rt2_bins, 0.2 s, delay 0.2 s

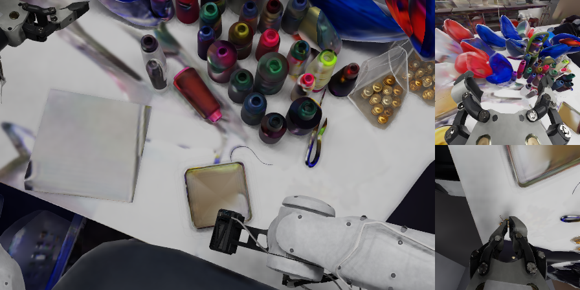R 242 -113 48, 0 0 -100, 99 10 0, 2. L 462 336 321, 93 -28 -25, -28 -96 3, 120. Camera 199 -6 1025, 16 6 -98, 34 -94 0

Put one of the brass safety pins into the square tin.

0 138 168 124 128 128 128 255 128 128 128 128 128 128 0
